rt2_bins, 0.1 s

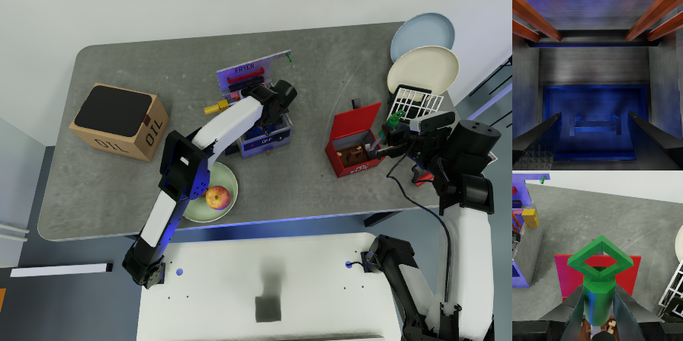R 283 -307 252, 84 23 -48, 26 -97 -1, 22. L 437 -5 54, 42 14 -90, 30 -95 0, 53. Camera -38 14 801, 38 -1 -92, -5 -100 -2

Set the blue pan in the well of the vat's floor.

0 128 128 128 128 128 128 255 128 128 129 128 128 128 98
